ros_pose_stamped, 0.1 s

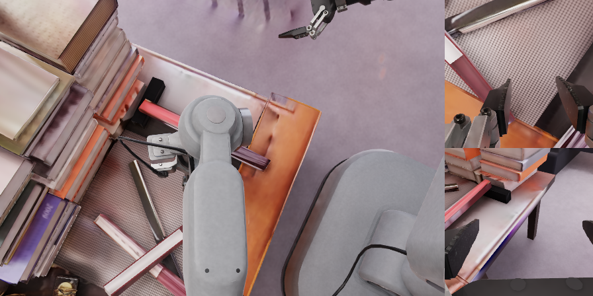R 416 -278 190, 76 52 -40, 57 -82 1, 100. L 422 108 107, 11 16 -98, 59 -81 -7, 42. Camera 289 194 965, 11 -20 -97, -88 -48 0
right_pose: {position: {x: 0.4160, y: -0.2781, z: 0.1898}, orientation: {x: -0.797, y: -0.250, z: -0.525, w: 0.161}}
right_gripper: {position: 0.1004}
left_pose: {position: {x: 0.4224, y: 0.1081, z: 0.1074}, orientation: {x: -0.947, y: -0.305, z: -0.078, w: 0.060}}
left_gripper: {position: 0.0423}

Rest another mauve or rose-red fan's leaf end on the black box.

right_pose: {position: {x: 0.4159, y: -0.2780, z: 0.1896}, orientation: {x: -0.798, y: -0.250, z: -0.525, w: 0.161}}
left_pose: {position: {x: 0.4154, y: 0.1409, z: 0.1075}, orientation: {x: -0.921, y: -0.378, z: -0.061, w: 0.067}}
left_gripper: {position: 0.0417}
